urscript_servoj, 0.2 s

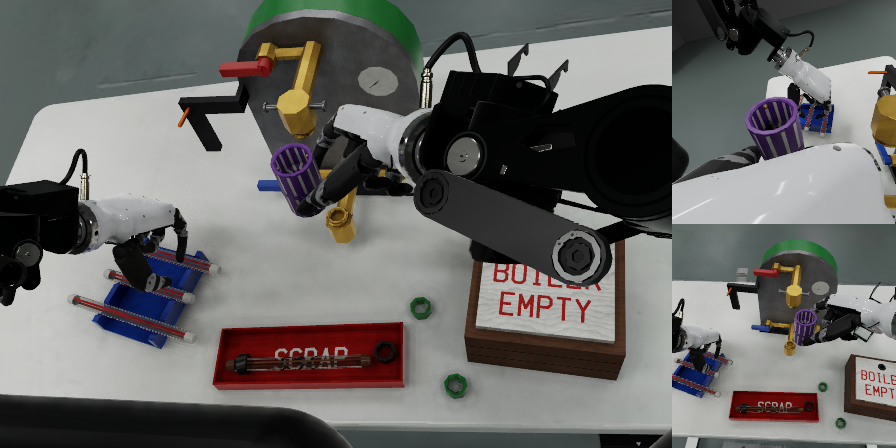R joints 111 -50 -19 122 -15 -14 -22, 341 -36 258, -13 91 -40, 98 5 -21, 37, tips -42 122 189, -44 177 205, -49 122 152, -69 128 142, -89 134 133. L joints -117 19 65 -111 24 23 15, 362 188 73, -15 -26 -95, 98 -16 -11, 27, tips 37 97 198, 40 159 210, 44 111 154, 66 116 149, 87 119 142. Camera 6 -209 714, 53 25 -81, 13 -97 -22
servoj([1.9381, -0.8782, -0.3305, 2.1231, -0.2664, -0.2366, -0.3839]) # right
rq_move(156) # right
set_thumb([-0.042, 0.122, 0.189]) # right
set_index([-0.044, 0.177, 0.205]) # right
set_middle([-0.049, 0.122, 0.152]) # right
set_ring([-0.069, 0.128, 0.142]) # right
set_little([-0.089, 0.134, 0.133]) # right
servoj([-2.0464, 0.3354, 1.1332, -1.9352, 0.4171, 0.4073, 0.2650]) # left
rq_move(189) # left
set_thumb([0.037, 0.097, 0.198]) # left
set_index([0.040, 0.159, 0.210]) # left
set_middle([0.044, 0.111, 0.154]) # left
set_ring([0.066, 0.116, 0.149]) # left
set_little([0.087, 0.119, 0.142]) # left

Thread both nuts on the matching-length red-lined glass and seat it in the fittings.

servoj([1.9369, -0.8788, -0.3312, 2.1232, -0.2670, -0.2368, -0.3828]) # right
rq_move(197) # right
set_thumb([-0.042, 0.121, 0.189]) # right
set_middle([-0.049, 0.122, 0.151]) # right
servoj([-2.0343, 0.3749, 1.1549, -1.9150, 0.4557, 0.4009, 0.2418]) # left
rq_move(172) # left
